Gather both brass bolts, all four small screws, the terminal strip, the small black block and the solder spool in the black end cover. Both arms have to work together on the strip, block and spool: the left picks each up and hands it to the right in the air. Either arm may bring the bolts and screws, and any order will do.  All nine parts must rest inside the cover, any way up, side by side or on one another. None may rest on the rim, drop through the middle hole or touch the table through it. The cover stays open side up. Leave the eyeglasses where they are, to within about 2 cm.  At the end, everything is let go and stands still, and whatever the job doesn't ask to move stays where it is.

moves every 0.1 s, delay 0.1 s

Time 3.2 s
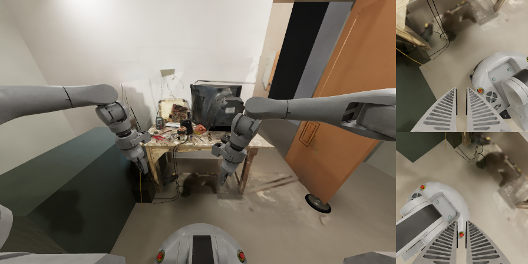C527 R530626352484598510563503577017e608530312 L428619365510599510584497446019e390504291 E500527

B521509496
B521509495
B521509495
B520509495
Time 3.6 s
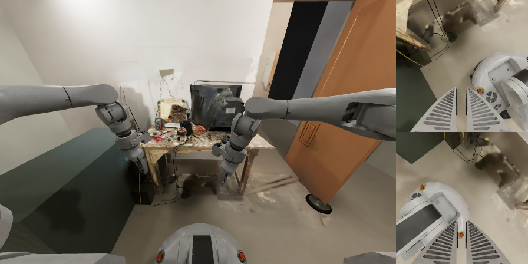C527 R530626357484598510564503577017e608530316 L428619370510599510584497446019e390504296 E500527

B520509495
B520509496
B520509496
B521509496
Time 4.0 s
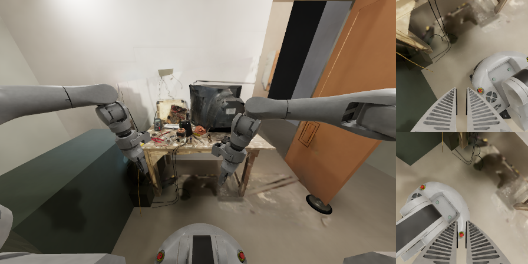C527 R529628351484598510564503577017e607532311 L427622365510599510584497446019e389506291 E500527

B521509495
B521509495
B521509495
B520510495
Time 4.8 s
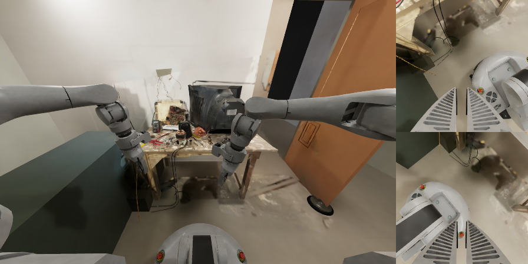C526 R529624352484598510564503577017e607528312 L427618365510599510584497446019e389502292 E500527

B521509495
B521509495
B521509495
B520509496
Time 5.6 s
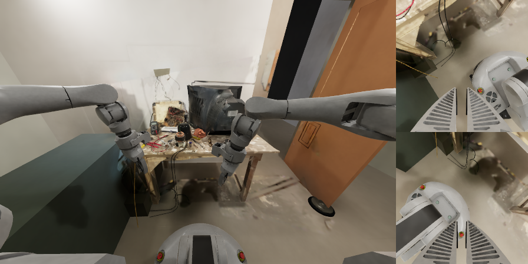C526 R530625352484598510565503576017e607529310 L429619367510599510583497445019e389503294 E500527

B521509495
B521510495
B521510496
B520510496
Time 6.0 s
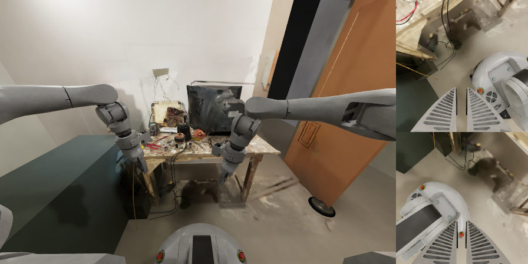C527 R530626352484598510564503577017e607529311 L428619365510599510584497446019e390503292 E500527

B520509496
B520509495
B520509495
B521509495
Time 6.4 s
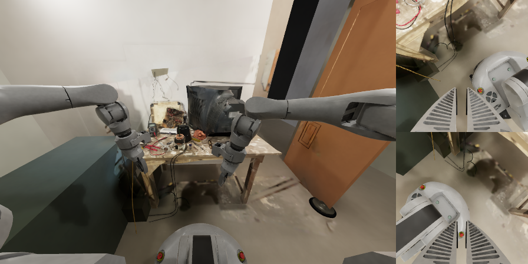C527 R526630355484598510563503577017e604534315 L424623368510599510584497447019e387508294 E500527

B521509495
B521509495
B521509496
B520509496
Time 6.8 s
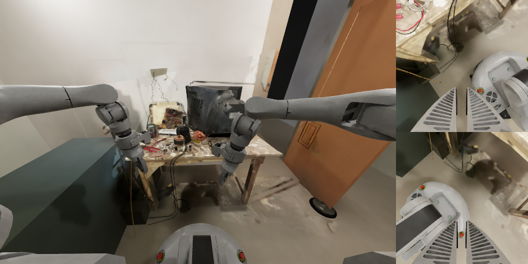C527 R532627345484598510564503577017e609531304 L430620359510599510584497445019e391504286 E500527

B520509496
B520510495
B520510495
B520510495
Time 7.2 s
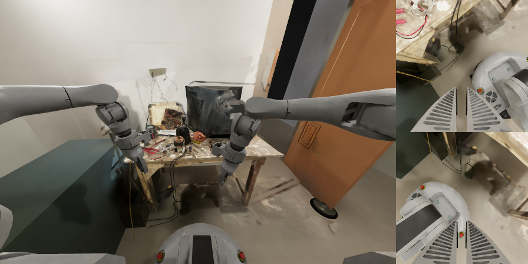C527 R531627352484598510564503577017e609531311 L429620365510599510584497446019e391504291 E500527

B521509495
B521509496
B521509496
B521509495
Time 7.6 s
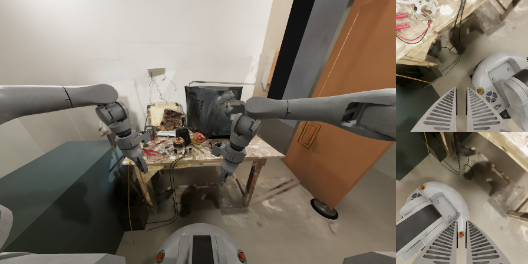C527 R529626351484598510564503577017e607529309 L427619364510599510584497445019e389503291 E500527

B520509495
B520509495
B520509495
B520509496
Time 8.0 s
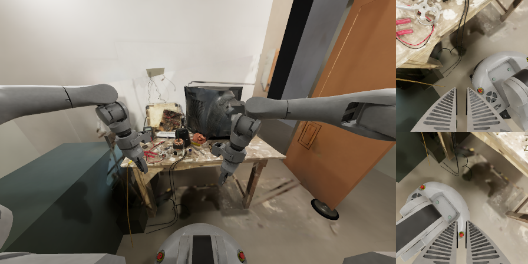C527 R530626353484598510564503577017e608530313 L428619366510599510584497446019e390504293 E500527

B520510496
B520510496
B520510495
B520509495
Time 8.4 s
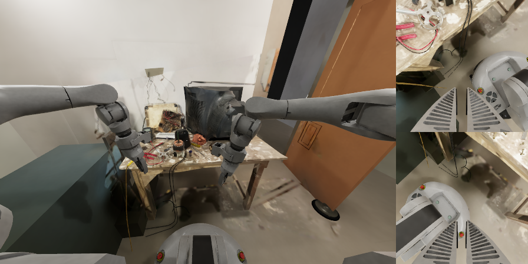C528 R531628350484598510564503577017e609531310 L429621363510599510584497446019e391505290 E500527

B521509495
B521509496
B521509496
B521509496
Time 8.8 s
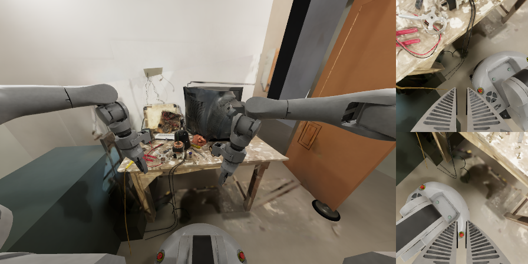C527 R528627351484598510564503577017e606531310 L427621364510599510584497446019e388505291 E500527

B520509495
B520509495
B520510495
B520510495
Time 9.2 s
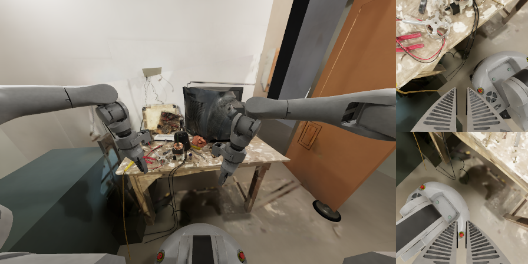C527 R529625351484598510564503577017e607529311 L428618365510599510584497446019e389503291 E500527

B520510496
B520510496
B520509496
B520509495
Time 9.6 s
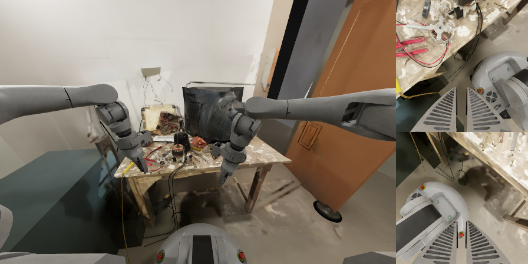C527 R530625354484598510564503577017e608529313 L428618367510599510584497446019e390503294 E500527

B520509495
B521509495
B521509495
B521509496
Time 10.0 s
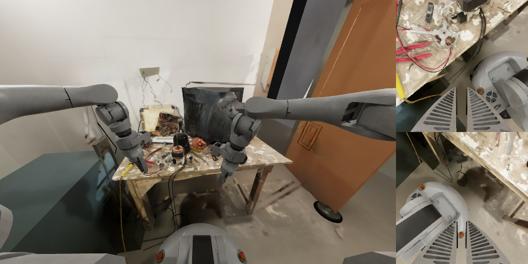C527 R530630356484598510563503577017e608534316 L428623369510599510584497446019e390508295 E500527

B520509496
B520510496
B520510495
B520510495
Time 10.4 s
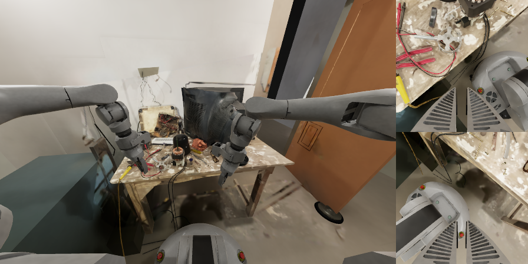C526 R532623355484598510564503577017e610527315 L430617368510599510584497446019e392501294 E500527

B520509495
B520509495
B520509496
B520509496
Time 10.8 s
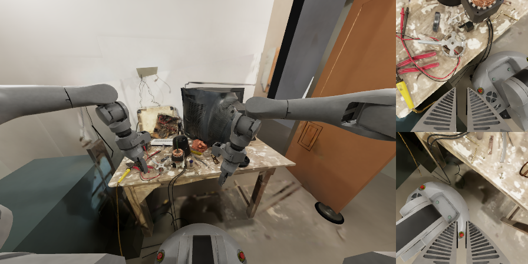C527 R532625356484598510563503577017e610529316 L430618368510599510584497447019e393502295 E500527

B520509496
B521509495
B521510495
B521510495
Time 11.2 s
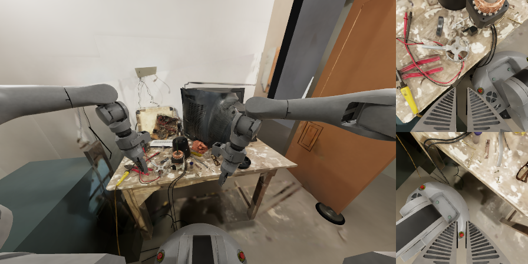C527 R531626352484598510564503577017e609530311 L429620365510599510584497446019e391504292 E500527

B520510495
B520510496
B520509496
B520509496
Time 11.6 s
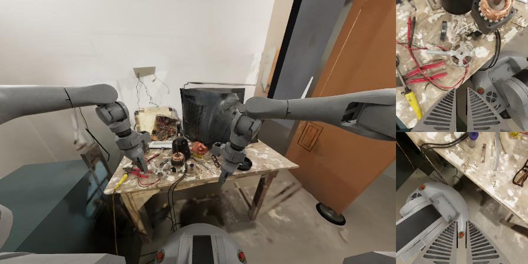C528 R530629351484598510563503577017e608532311 L428622364510599510584497446019e390506290 E500527

B520509495
B520509495
B520509495
B520509495
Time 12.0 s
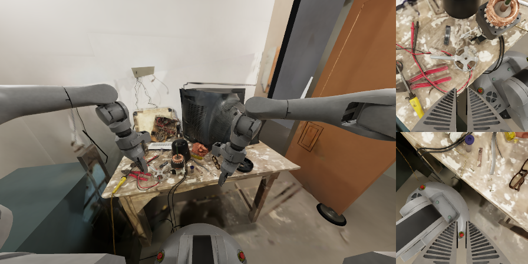C527 R530625353484598510564503577017e607528312 L428618366510599510584497446019e390502293 E500527

B520509496
B520510496
B520510495
B520510495
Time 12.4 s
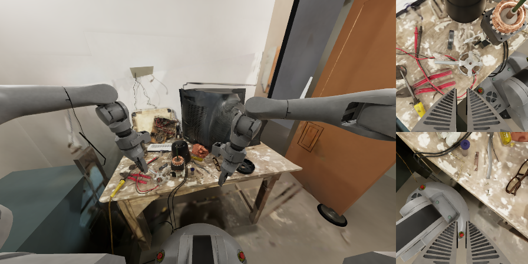C527 R529625351484598510563503577017e607529311 L427618364510599510584497447019e389503290 E500527

B520509495
B520509496
B520509496
B520509496
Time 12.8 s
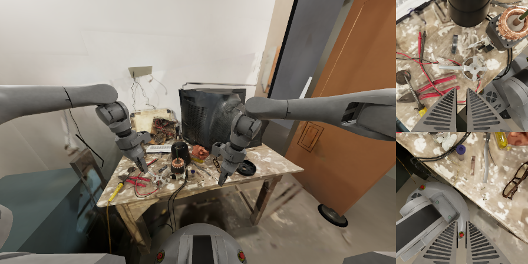C526 R529622351484598510563503577017e607526311 L427615364510599510585497447019e389499290 E500527

B521510495
B521510495
B521510495
B520509495
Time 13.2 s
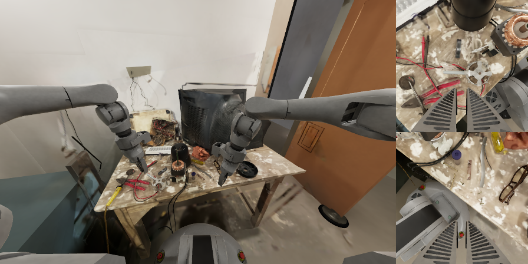C527 R531625349484598510564503577017e609528308 L429618363510599510584497446019e391502289 E500527

B515507497
B511506498
B506504499
hold
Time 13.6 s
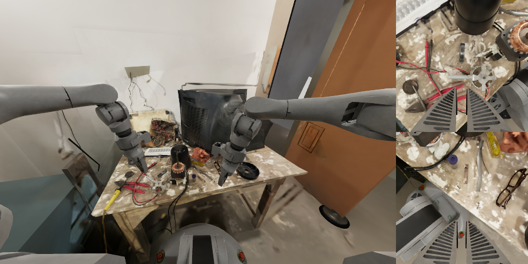C526 R529623352484598510563503577017e607527312 L427616365510599510584497447019e389501291 E500527

hold
hold
hold
R487506504500501499500
R474512509499503498500
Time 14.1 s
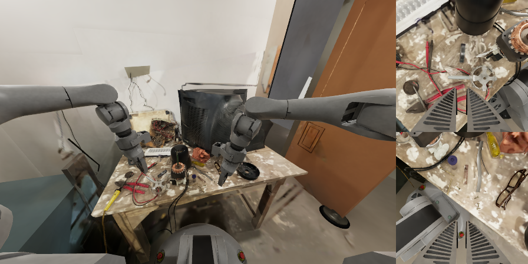C526 R528623352484598510564502577017e605527313 L427616364510599510584497447019e389501291 E500527

R460517512497507497500
R453521514495510496500e440492531
R453520513495510495500e437492527
R456512516497509496500
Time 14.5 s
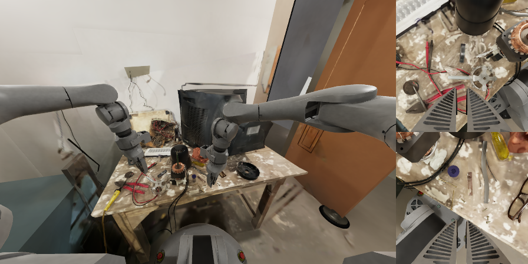C526 R515631356490599506572503569017e589526322 L427616364510599510584497447019e389501291 E500527

R469514511498506497500
R481519505498504498500
R491520498498502499500e483503502
R496518496e491500501
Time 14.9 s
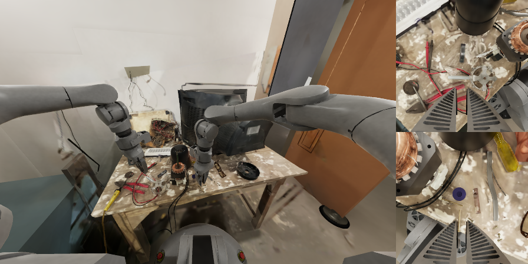C526 R504637361494600504577502563017e573527326 L427616364510599510584497447019e389501291 E500527

R496507500
R498501503
hold
hold
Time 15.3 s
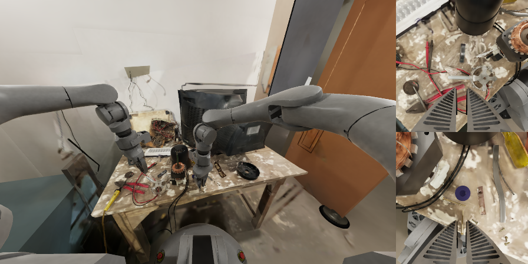C526 R503640360494600503578502563017e571527326 L427616364510599510584497447019e389501291 E500527

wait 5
R501506499
R502511498
R501512497
R500510496
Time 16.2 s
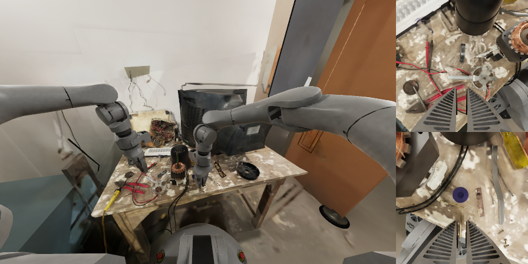C526 R504642361494600504578502563017e571528326 L427616364510599510584497447019e389501291 E500527

R499507497
R499506498
R499504498499501500495
R500503497499501500495
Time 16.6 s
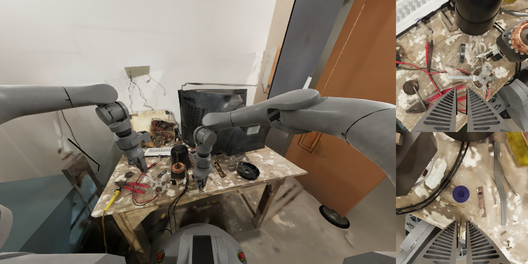C526 R504643361494600504578502563017e571529326 L427616364510599510584497447019e389501291 E500527

R500502497499500500494
R499502496499500500495
R499502496499500500495
R500502496
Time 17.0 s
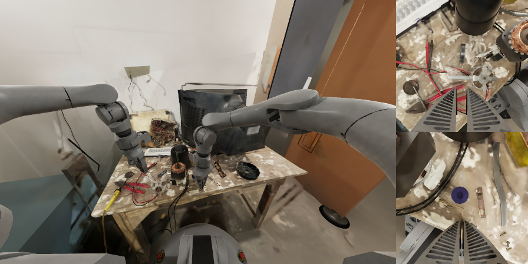C526 R504644361495600504578502563004e571529326 L427616364510599510584497447019e389501291 E500527

R500502496
R500502497
R500501497
R502492497500499500500
R504482498500498501500
R516477504501495501500
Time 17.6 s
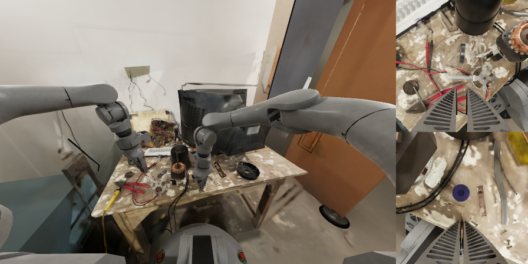C526 R504643360495600504577502563003e572529326 L427616364510599510584497447019e389501291 E500527

R525477510502493502500
R542480516504490502500
R553481519506487503500
R562483518508486504500
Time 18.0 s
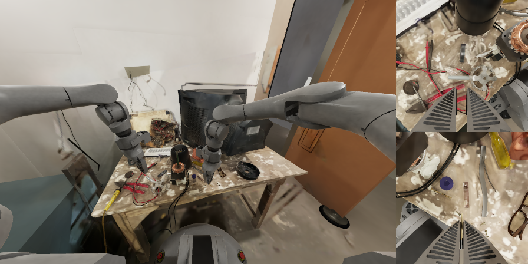C526 R516635364491599507569501573003e584525323 L427616364510599510584497447019e389501291 E500527

R565484516509486504500e566492466
R567486515511486504500e567491456
R564484517512486505500
R563485517509486505500
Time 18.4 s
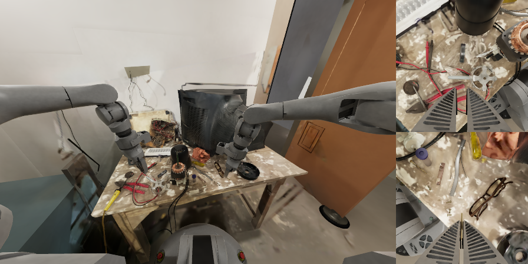C526 R542631372485597518551493586003e608523310 L427616364510599510584497447019e389501291 E500527

R564487518507486504500
R561489519502487503500e526501463
R555492519497488503500
R546500519493491501500
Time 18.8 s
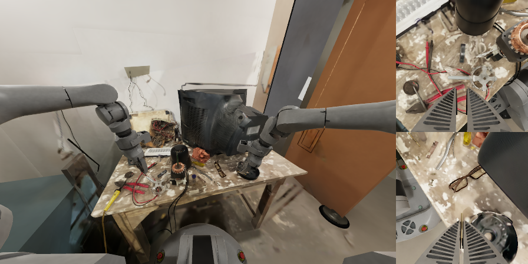C526 R563629376477595519535490593003e623523294 L427616364510599510584497447019e389501291 E500527

R537505517492492499500
R522513513494493499500
R513522508496495499500
R505524503498497499500
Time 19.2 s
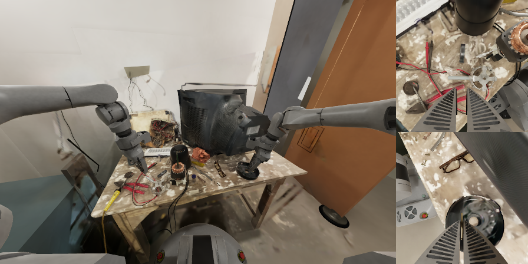C526 R579631383475597507524499597003e620524298 L427616364510599510584497447019e389501291 E500527

R500522501
R498517501
R498512501
R497506501
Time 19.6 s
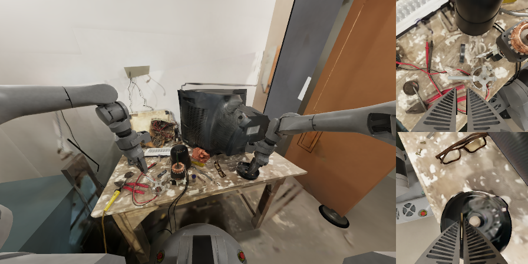C526 R580639384476597505522501598003e618528301 L427616364510599510584497447019e389501291 E500527

R497501501e500506500
R498499502
R501502498
R501501498
